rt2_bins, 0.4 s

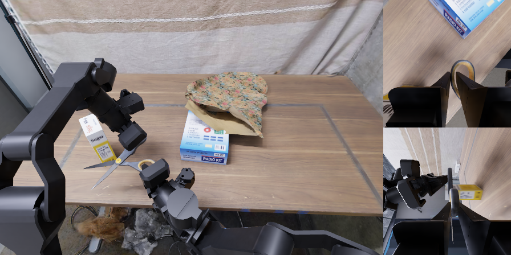R 331 157 152, 76 64 -1, 0 -2 -100, 8. L 439 209 158, 17 -29 -94, -76 -65 7, 7. Camera 47 18 614, 69 4 -73, 3 -100 -2

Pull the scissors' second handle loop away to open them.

0 127 129 128 127 127 127 251 128 128 128 128 128 128 255
